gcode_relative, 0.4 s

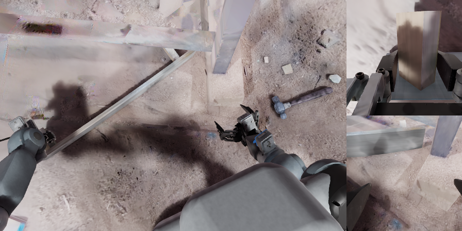R 296 -213 241, 81 10 -58, 13 -99 1, 101. L 498 390 112, 23 5 -97, 19 -98 -1, 43. Camera 113 70 1455, 20 -9 -97, -43 -91 0

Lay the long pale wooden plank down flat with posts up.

T2 G91 G1 X-20.0 Y41.8 Z4.2 A1.3 B-6.8 C-0.3 S0.0
